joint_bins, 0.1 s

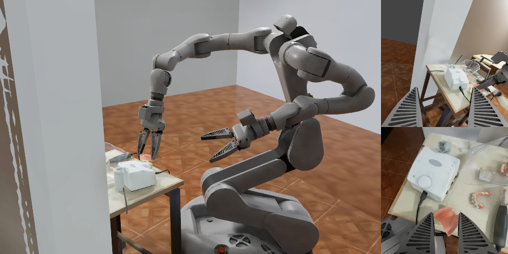R joints 16 -22 -95 -76 86 -61 1, 591 50 69, 21 31 -93, 83 -55 0, 58. L joints 140 -18 -9 -167 -16 31 -12, 358 261 179, 93 1 -36, 13 -94 31, 119. Camera 569 1789 829, -9 -93 -34, -100 10 0

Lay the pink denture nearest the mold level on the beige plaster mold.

127 128 128 128 128 129 128 115 128 128 128 128 128 128 128 252
